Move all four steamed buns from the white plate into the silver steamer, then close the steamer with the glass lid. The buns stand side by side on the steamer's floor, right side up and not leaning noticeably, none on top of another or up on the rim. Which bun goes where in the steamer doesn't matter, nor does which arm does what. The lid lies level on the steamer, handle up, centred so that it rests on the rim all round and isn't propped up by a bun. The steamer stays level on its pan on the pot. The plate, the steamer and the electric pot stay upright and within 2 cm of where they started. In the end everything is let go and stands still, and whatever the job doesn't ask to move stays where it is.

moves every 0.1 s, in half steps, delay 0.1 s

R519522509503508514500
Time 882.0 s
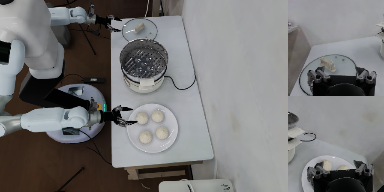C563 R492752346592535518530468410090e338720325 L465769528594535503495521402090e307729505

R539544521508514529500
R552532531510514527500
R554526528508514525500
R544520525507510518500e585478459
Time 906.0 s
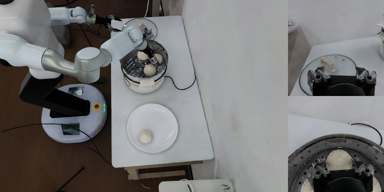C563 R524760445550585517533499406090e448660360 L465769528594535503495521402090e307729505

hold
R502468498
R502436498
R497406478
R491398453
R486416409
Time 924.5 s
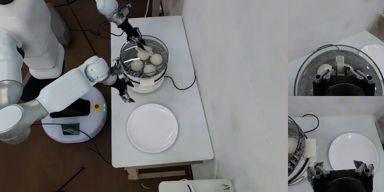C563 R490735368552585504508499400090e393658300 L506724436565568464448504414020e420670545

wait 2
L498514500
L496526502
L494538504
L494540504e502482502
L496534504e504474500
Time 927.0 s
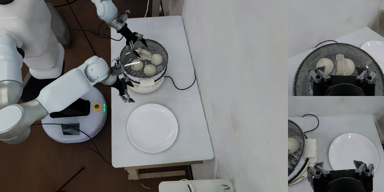C563 R490735368552585503508499400090e393658300 L503732437565568465449504414089e420665547

L460436529
L451444547
L446456561e432464562
L450472563e430468558
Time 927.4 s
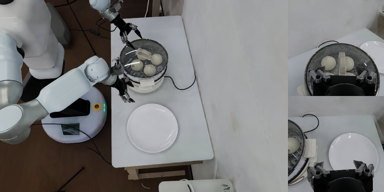C563 R490735368552585503508499400090e393658300 L493721447565568465449504414089e410660556

L456480555
L465486542
L474488532
L487492515
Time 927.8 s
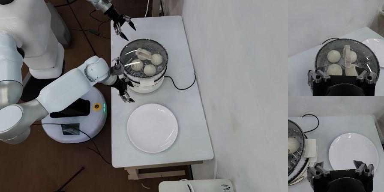C563 R490735368552585503508499400090e393658300 L486719457565568465449504414089e400656564

L498496504e494488504
L500496498e500488500
L500496498
L500496496
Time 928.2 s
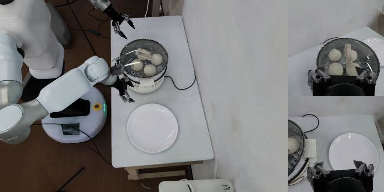C563 R490735368552585504508499400090e393658300 L485719458565567465449505414089e398655566

L500496498
hold
hold
hold
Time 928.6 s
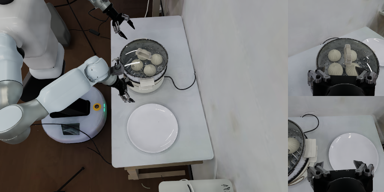C563 R490735368552585504508499400090e393658300 L485718457565567465449505414089e398655565

hold
hold
hold
hold
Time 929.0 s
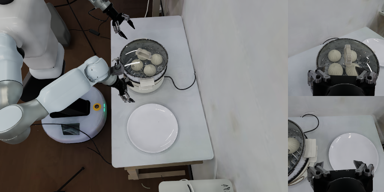C563 R490735368552585504508499400090e393658300 L485718457565567465449505414089e398655566

hold
hold
hold
hold
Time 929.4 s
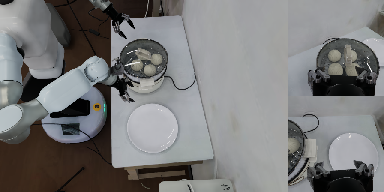C563 R490735368552585504508499400090e393658300 L485718457565567465449505414089e398655566

hold
hold
hold
hold
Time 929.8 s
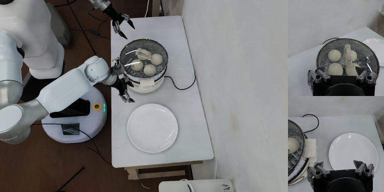C563 R490735368552585504508499400090e393658300 L485718457565567465449505414089e398655566

done
